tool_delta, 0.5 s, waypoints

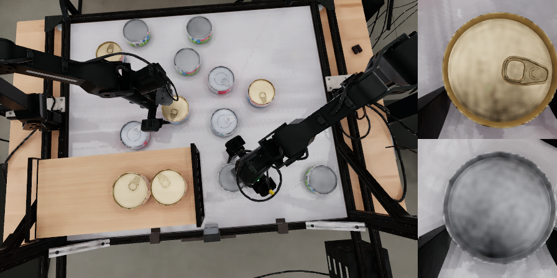R 86 765 34, -38 89 -26, -57 0 82, 79. L -131 754 232, 46 89 -4, -9 0 -100, 78. Camera 789, -1 98 18, 100 1 0

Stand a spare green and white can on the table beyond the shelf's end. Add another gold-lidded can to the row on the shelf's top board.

R505499505500500500459 L504500504500500501459
